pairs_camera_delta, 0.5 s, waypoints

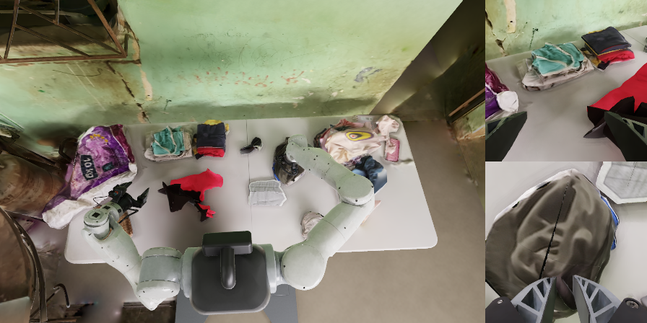R 221 -8 1329, -1 20 98, -100 9 -3, 13. L -453 114 1174, 28 -46 84, 94 33 -13, 80. Camera 1321, -1 -37 -93

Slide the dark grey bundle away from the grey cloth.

R: position x=+52 y=+23 z=-23 rotation rx=-0.8 ry=+1.9 rz=+7.6 grip=-13
